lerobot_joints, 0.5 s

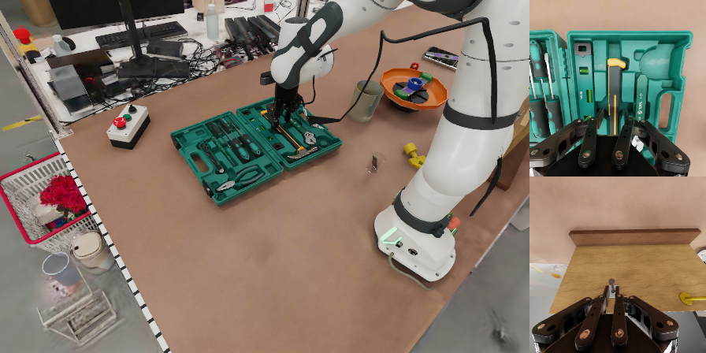R joints 29 15 38 -124 33 105 42, 31 -57 199, -75 -11 -66, 14 -99 0, 16. L joints 4 18 -6 -132 5 149 1, 524 520 64, -1 0 -100, -9 -100 0, 45. Camera -51 1145 757, 46 -46 -76, -63 -77 8
{"right_j1.pos": 28.5, "right_j2.pos": 15.0, "right_j3.pos": 38.0, "right_j4.pos": -123.7, "right_j5.pos": 33.1, "right_j6.pos": 105.3, "right_j7.pos": 42.4, "right_grip.pos": 18, "left_j1.pos": 4.4, "left_j2.pos": 18.3, "left_j3.pos": -6.0, "left_j4.pos": -132.0, "left_j5.pos": 4.8, "left_j6.pos": 148.8, "left_j7.pos": 1.1, "left_grip.pos": 51}

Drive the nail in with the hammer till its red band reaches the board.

{"right_j1.pos": 26.8, "right_j2.pos": 13.9, "right_j3.pos": 37.0, "right_j4.pos": -119.8, "right_j5.pos": 31.8, "right_j6.pos": 100.1, "right_j7.pos": 43.6, "right_grip.pos": 34, "left_j1.pos": 4.0, "left_j2.pos": 23.3, "left_j3.pos": -5.3, "left_j4.pos": -131.6, "left_j5.pos": 6.5, "left_j6.pos": 154.0, "left_j7.pos": -0.1, "left_grip.pos": 6}
